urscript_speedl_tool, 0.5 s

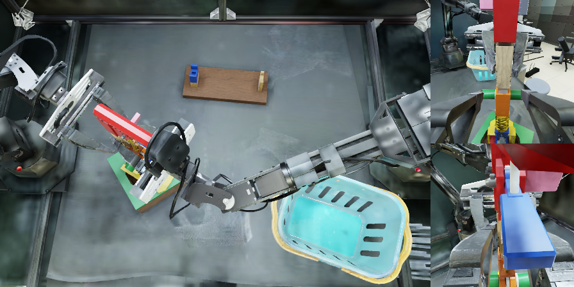R -174 559 206, -85 1 52, 52 0 85, 19. L -188 595 216, 83 24 -50, -51 -2 -86, 52. Camera 862, -2 95 32, 100 2 0

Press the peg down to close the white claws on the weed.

speedl(in_tool([0.000, 0.001, 0.000, 0.00, 0.00, 0.01]), a=5) # right
rq_move(255) # right
speedl(in_tool([-0.002, 0.001, 0.001, 0.00, 0.00, 0.00]), a=5) # left
rq_move(39) # left
